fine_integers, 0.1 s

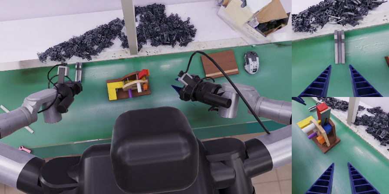R 337 -173 135, 49 60 -63, 78 -63 0, 33. L 417 299 63, 59 -12 -80, -18 -98 1, 43. Camera 82 -11 1159, 20 -2 -98, -11 -99 0
33663,-17335,13542,-22989,-11035,-10890,3292,41736,29886,6312,29065,-2598,9693,4259

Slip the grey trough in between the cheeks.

33643,-17320,13542,-22994,-11005,-10891,3262,41676,30042,6101,29106,-2572,9688,4400
